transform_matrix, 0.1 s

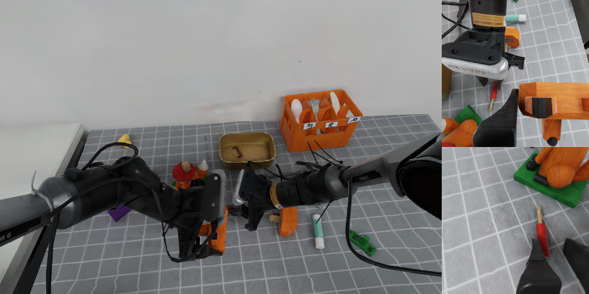R 319 21 28, 19 68 -71, 96 -27 1, 31. L 210 64 145, 2 -55 -83, -99 10 -9, 82. Camera 11 42 616, 66 2 -75, -1 -100 -3
right matrix: 0.185 0.963 0.194 0.319 0.686 -0.268 0.677 0.021 0.704 0.007 -0.710 0.028; gripper: 0.031
left matrix: -0.130 -0.991 0.018 0.210 -0.827 0.098 -0.554 0.064 0.547 -0.087 -0.832 0.145; gripper: 0.082

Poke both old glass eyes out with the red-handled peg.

right matrix: 0.188 0.963 0.194 0.318 0.685 -0.270 0.676 0.021 0.704 0.006 -0.710 0.019; gripper: 0.030
left matrix: -0.130 -0.991 0.018 0.210 -0.827 0.099 -0.554 0.064 0.547 -0.087 -0.832 0.145; gripper: 0.041
